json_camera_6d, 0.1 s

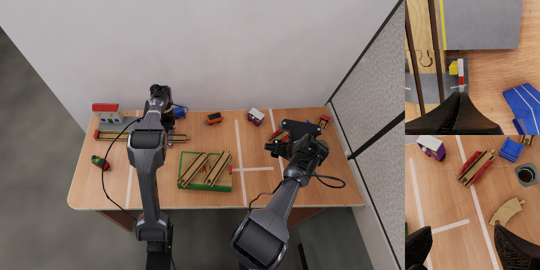R 278 53 806, 10 6 99, 98 19 -11, 67. L -139 -36 1041, 1 49 87, 4 -87 49, 1. Camera 921, 0 -50 -86
{"right": {"position": [0.278, 0.053, 0.806], "rotation": [0.194, -0.980, 0.044, 0.976, 0.189, -0.111], "gripper": 0.067}, "left": {"position": [-0.139, -0.036, 1.041], "rotation": [-0.999, -0.032, 0.029, 0.042, -0.869, 0.492], "gripper": 0.001}}

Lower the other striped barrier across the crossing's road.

{"right": {"position": [0.278, 0.053, 0.806], "rotation": [0.194, -0.980, 0.044, 0.976, 0.188, -0.111], "gripper": 0.066}, "left": {"position": [-0.142, -0.036, 1.044], "rotation": [-0.999, -0.034, 0.021, 0.040, -0.863, 0.503], "gripper": 0.001}}
